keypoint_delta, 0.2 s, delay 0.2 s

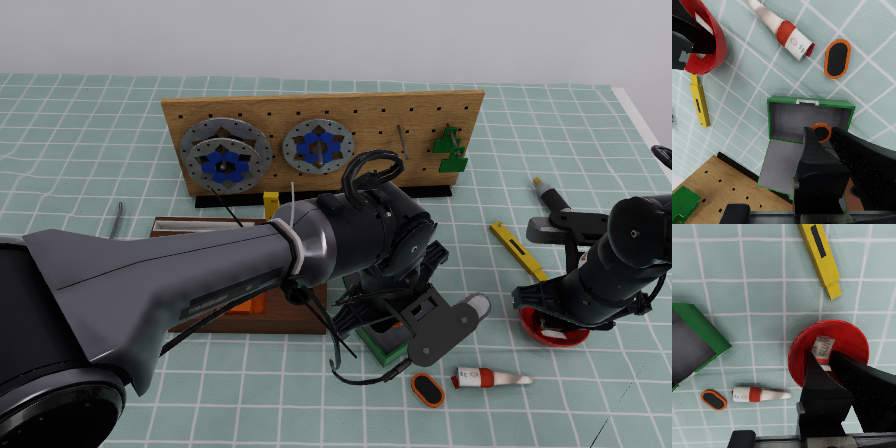R 284 521 275, -1 99 16, 100 1 -3, 26. L 84 498 270, 17 97 15, -79 23 -56, 26. Camera 551, 2 78 63, 100 -3 0

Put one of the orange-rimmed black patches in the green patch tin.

R500499500485499502515500501 L503500498521494513480506483
